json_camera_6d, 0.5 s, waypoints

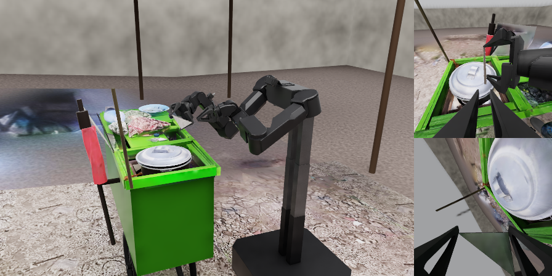R -153 -83 1815, -39 61 -69, 50 77 39, 92. L -38 -96 1823, -93 36 -7, -20 -33 92, 20. Camera 702, 0 -94 -34
{"right": {"position": [-0.153, -0.083, 1.815], "rotation": [-0.772, 0.197, 0.605, 0.503, 0.771, 0.390], "gripper": 0.092}, "left": {"position": [-0.038, -0.096, 1.823], "rotation": [-0.310, -0.874, -0.375, -0.196, -0.327, 0.924], "gripper": 0.020}}

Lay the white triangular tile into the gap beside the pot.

{"right": {"position": [-0.152, -0.083, 1.815], "rotation": [-0.772, 0.198, 0.605, 0.503, 0.772, 0.389], "gripper": 0.085}, "left": {"position": [-0.077, -0.080, 1.823], "rotation": [-0.310, -0.873, -0.377, -0.197, -0.329, 0.924], "gripper": 0.020}}
